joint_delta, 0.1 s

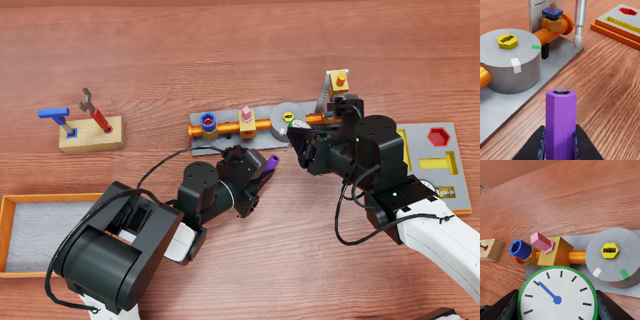R joints 21 83 37 16 -19 29, 359 -65 149, 66 58 -49, 27 -78 -56, 47. L joints -27 112 26 62 25 6, 324 1 59, 54 -76 -37, -79 -60 8, 17. Camera 37 41 896, 35 1 -94, -3 -100 -2

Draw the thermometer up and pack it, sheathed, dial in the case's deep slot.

R500500500500500500454 L491494512495509507483
